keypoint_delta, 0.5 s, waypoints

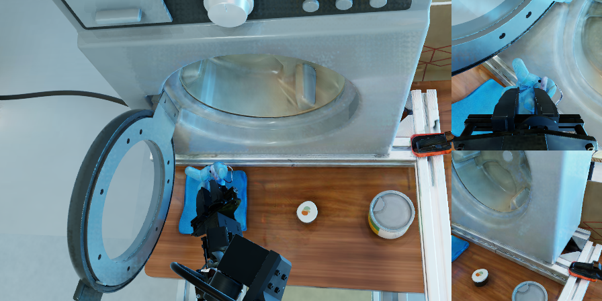R -177 728 233, -21 38 90, 79 -48 39, 16. Camera 826, -19 91 38, 98 21 0

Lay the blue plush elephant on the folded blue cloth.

R483527496517507498491522487
